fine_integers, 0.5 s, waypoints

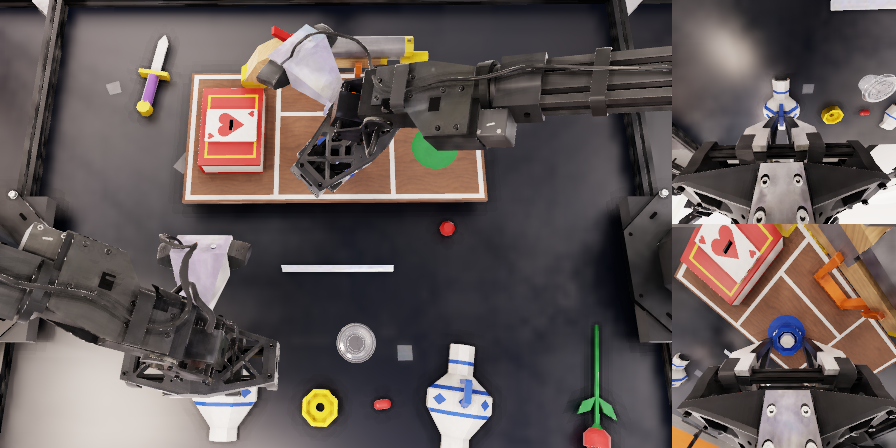R 145 -3 55, 16 19 -97, 71 -70 -2, 48. L -133 138 54, -18 0 -98, -2 -100 0, 8. Camera -131 -2 693, 27 1 -96, 0 -100 -1
14451,-289,5470,-27778,-11552,-3302,4801,-13324,13783,5394,31277,-271,-2834,783

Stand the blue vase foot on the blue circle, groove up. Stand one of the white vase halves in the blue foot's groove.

14756,200,5194,-27682,-11418,-3511,3460,-13351,13786,5396,31278,-270,-2857,0
